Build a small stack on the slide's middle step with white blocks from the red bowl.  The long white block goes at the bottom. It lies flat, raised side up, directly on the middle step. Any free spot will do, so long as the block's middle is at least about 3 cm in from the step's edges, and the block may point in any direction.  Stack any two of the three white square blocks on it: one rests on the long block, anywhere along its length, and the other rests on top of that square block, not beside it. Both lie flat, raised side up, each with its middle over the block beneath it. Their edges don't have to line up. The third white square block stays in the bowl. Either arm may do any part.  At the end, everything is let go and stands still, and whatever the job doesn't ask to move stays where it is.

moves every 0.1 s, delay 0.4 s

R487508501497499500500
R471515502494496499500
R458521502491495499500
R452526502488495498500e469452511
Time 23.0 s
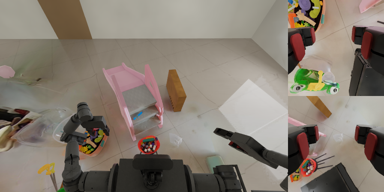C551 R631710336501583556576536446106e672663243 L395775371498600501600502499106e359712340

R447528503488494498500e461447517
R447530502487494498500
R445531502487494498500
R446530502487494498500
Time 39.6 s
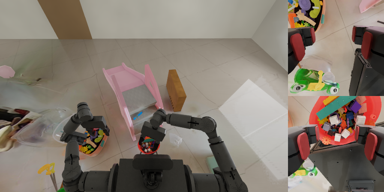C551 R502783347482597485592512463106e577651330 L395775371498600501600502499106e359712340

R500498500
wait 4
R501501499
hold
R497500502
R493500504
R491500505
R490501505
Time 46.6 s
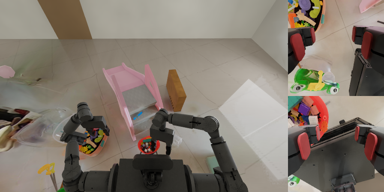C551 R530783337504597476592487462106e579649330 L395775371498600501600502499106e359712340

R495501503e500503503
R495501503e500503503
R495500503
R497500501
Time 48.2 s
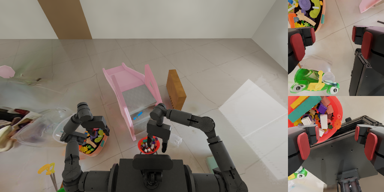C551 R520777342497596473592493462106e577653332 L395775371498600501600502499106e359712340

R498509501
R500507500
R499504500
hold
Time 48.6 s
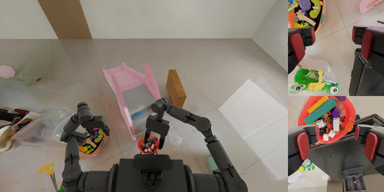C551 R514777348488594469592499461106e575659335 L395775371498600501600502499106e359712340

hold
hold
hold
R501503499500501500460
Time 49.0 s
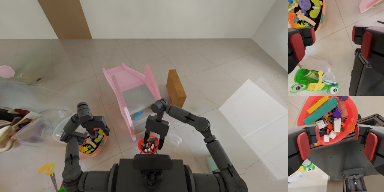C551 R513779348487594469592500461106e575661336 L395775371498600501600502499106e359712340

R502505498499502500460
R501506499499501500489
R500506500500500501486
R500508500500500500493
R500508501500501500505
R501509500500500500507
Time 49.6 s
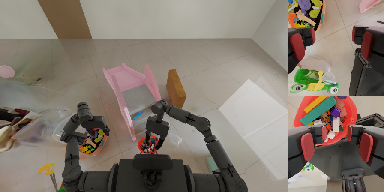C551 R514781347488594468592499461068e576661336 L395775371498600501600502499106e359712340

R499509500
R500505500
R500505500500500500508
R500508500
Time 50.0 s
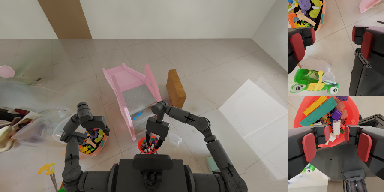C551 R514784348487594469592500460047e576662337 L395775371498600501600502499106e359712340

R500508500
R500506500500500500508
R500504500
R500502501
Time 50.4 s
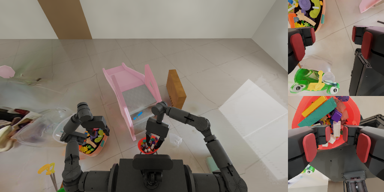C551 R513787348486594468592500460042e576663338 L395775371498600501600502499106e359712340

R501501500500500500511
hold
hold
R500500501500500500507
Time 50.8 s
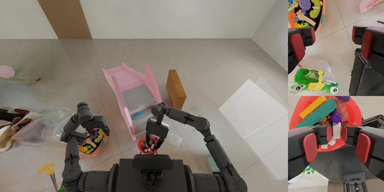C551 R513789348486594468592500460045e576664339 L395775371498600501600502499106e359712340

hold
hold
R500500500500500500506
hold
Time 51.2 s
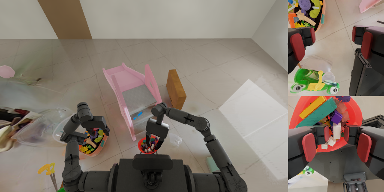C551 R513789348486594468592500460051e576665339 L395775371498600501600502499106e359712340

hold
R500500500500500500505
R500500500500500500506
hold
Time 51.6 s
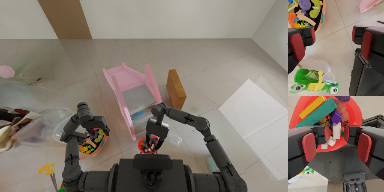C551 R514789347487594468592500460045e576665339 L395775371498600501600502499106e359712340

hold
R500500500500500500507
hold
hold
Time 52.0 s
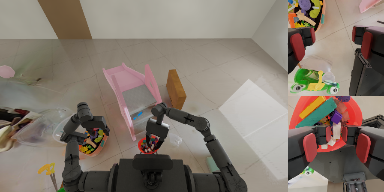C551 R514789347487594468592500460042e576665339 L395775371498600501600502499106e359712340

R500500500500500500511
hold
hold
R500500500500500500507
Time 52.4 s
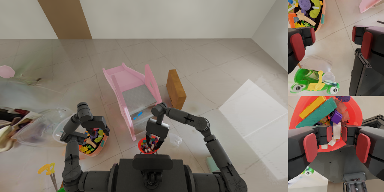C551 R514789347487594468592500460044e576665339 L395775371498600501600502499106e359712340

hold
hold
R500500500500500500506
R500500500500500500505
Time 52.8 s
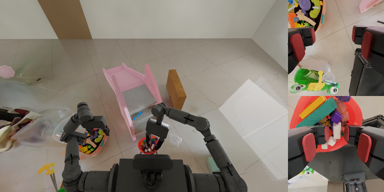C551 R514789347487594468592500460051e576665339 L395775371498600501600502499106e359712340

hold
R500500500500500500506
R500500500500500500507
R500500499500500500460
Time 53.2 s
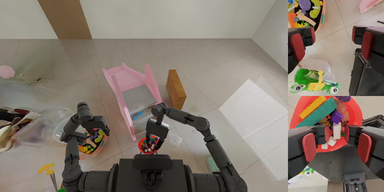C551 R514789347487594468592500460051e576665339 L395775371498600501600502499106e359712340

R500499500501500500460
R500500500500500500487
hold
R500497499
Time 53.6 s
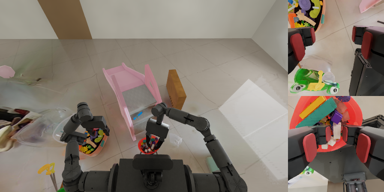C551 R514789347487594468592500460034e576665339 L395775371498600501600502499106e359712340

R500494500
R500488500
R500483500
R500479500
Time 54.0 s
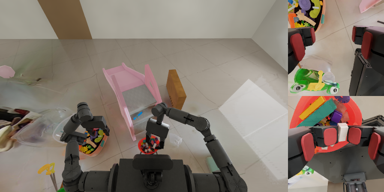C551 R514789348487594468592499460002e576664339 L395775371498600501600502499106e359712340

R500477500
R500487500
R500497500
hold
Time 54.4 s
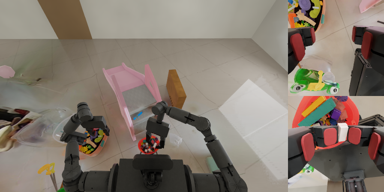C551 R514784348487594468592499460002e577662338 L395775371498600501600502499106e359712340

hold
R502491512500505500498
R505481523500510500498
R505488528500518501498
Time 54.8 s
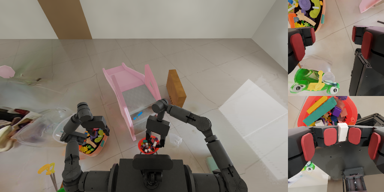C551 R514779348487594469592500460002e577660336 L395775371498600501600502499106e359712340

R503498531500525502498
R502502533500528503498
R503503530499528503498
R502503531499528503498
R502503531499528502498
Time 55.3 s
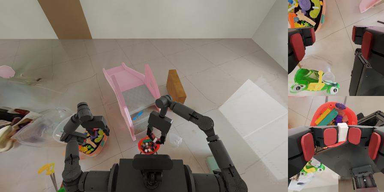C551 R515775357480594472582500442002e581658337 L395775371498600501600502499106e359712340

R503502531499528502498e529494500
R502502531500528503498e530495500
R503503531500527502498
R503503534500528502498
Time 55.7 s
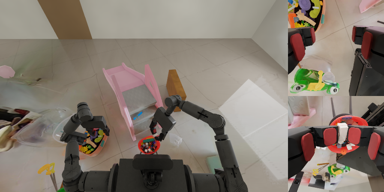C551 R516776368468593481556502417002e592654338 L395775371498600501600502499106e359712340

R503505532500528503498
R501504534500528503498e508495496
R501507534500528503498e502499499
R500509537500528503498
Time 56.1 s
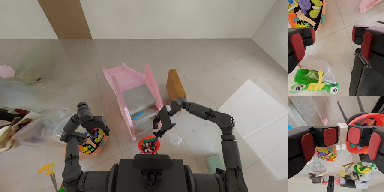C551 R518778383460591497512502401002e602651336 L395775371498600501600502499106e359712340

R498510542500527503498
R498514544501527503498
R496520549502526504498
R493524553503524504498e470524510
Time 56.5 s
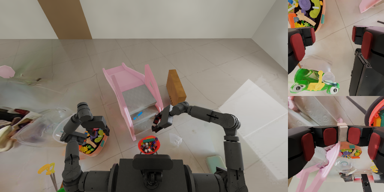C551 R519780398458590515469502405002e602648334 L395775371498600501600502499106e359712340

R490529551503519504498e472534514
R490531552504515503498
R489532549504514503498
R490531549504513503498
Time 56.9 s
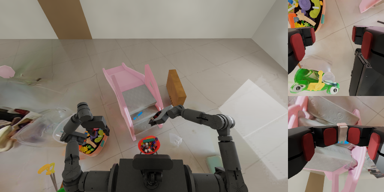C551 R519787418463587533434501425002e590652334 L395775371498600501600502499106e359712340

R490529539503511503498e480548509
R493526530502509502498e486545506
R496522520501505501498
R498525507500502501498
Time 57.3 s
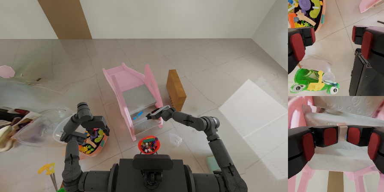C551 R515800440469583546418501443002e577668340 L395775371498600501600502499106e359712340

R499519503
R499515500
R500510500
R500506500
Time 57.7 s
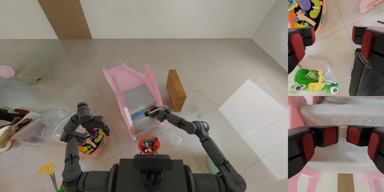C551 R512810452472581552412500452002e571685342 L395775371498600501600502499106e359712340

R499504500
R500503500
hold
hold
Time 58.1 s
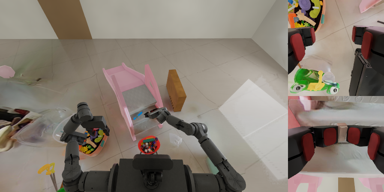C551 R513816452472580552412500453002e571691342 L395775371498600501600502499106e359712340

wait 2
R500499501500501500540
R499498500500501500540
R500495499500500500540
R501490500500500500540
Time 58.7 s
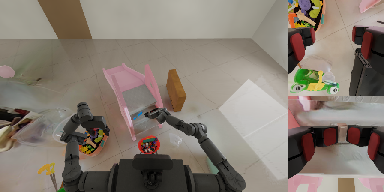C551 R512817452472580552412500453002e570692342 L395775371498600501600502499106e359712340

R502484498500500500540
R503481495500500500528
R503486495500500500514
R502490498
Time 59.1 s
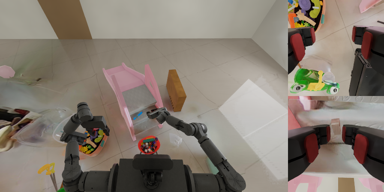C551 R512816452472580553412500453053e570691342 L395775371498600501600502499106e359712340

R501494500
R501498500
hold
hold
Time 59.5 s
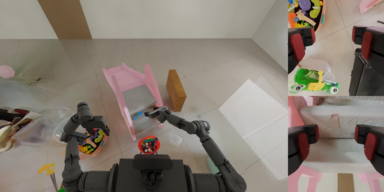C551 R513809451472580552412500452106e571683341 L395775371498600501600502499106e359712340

hold
hold
R504489490
R508478480499499499500
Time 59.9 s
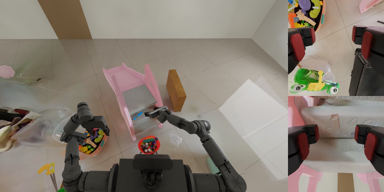C551 R513808450472580552412500452106e572680341 L395775371498600501600502499106e359712340

R510471467498493498500
R509467458497488497500
R509462458498486497500
R508464452497484496500
R506467450496482495500
R504470448497480495500
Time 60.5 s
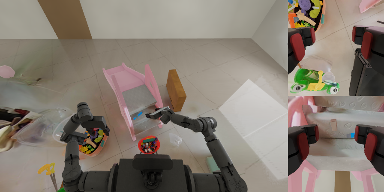C551 R516800439470582548415500447106e576667338 L395775371498600501600502499106e359712340

R499474446498477495500
R494477446499475494500
R488483450501474493500
R486489451502474493500
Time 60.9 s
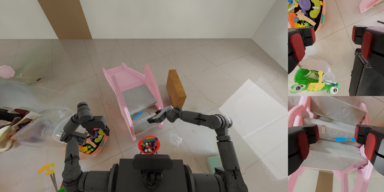C551 R518786418465587535432502427106e591651334 L395775371498600501600502499106e359712340

R483493453502474493500
R482496455502473493500
R481497456503473493500
R480497456503473494500
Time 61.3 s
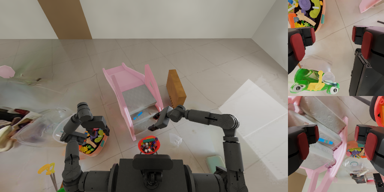C551 R514778395462590521463506407106e600645332 L395775371498600501600502499106e359712340

R481497456503473493500
R480497456503473493500
R482498460502476494500
R484497464502479495500e473497489
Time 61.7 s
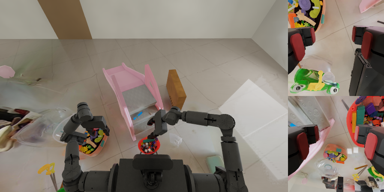C551 R506775376466594509504511401106e597645331 L395775371498600501600502499106e359712340

R488500472502484496500e475495487
R491503477501487497500
R496508489501493498500
R498512496
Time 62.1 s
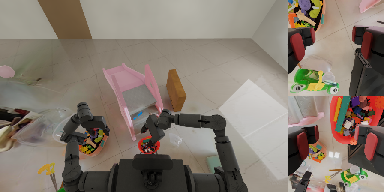C551 R498774358473596501541512410106e588646331 L395775371498600501600502499106e359712340

R499509499
R500505500e495498495
Re495497495
hold
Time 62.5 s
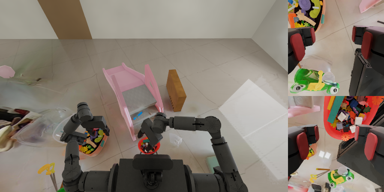C551 R494775351476597499555512417106e581646328 L395775371498600501600502499106e359712340

hold
hold
hold
hold
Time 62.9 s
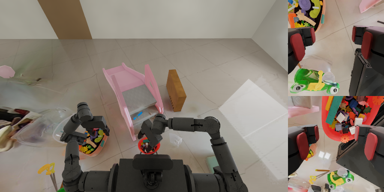C551 R494778351477597498555512417106e579646327 L395775371498600501600502499106e359712340

R498505499
R496510497499499500500
R497510498
R499510499
R500508500
R500506500
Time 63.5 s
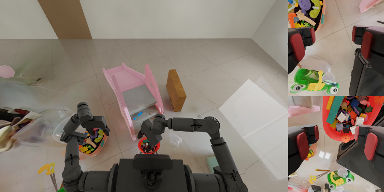C551 R493779351477597499555512418106e579646327 L395775371498600501600502499106e359712340

R500503500
hold
hold
hold
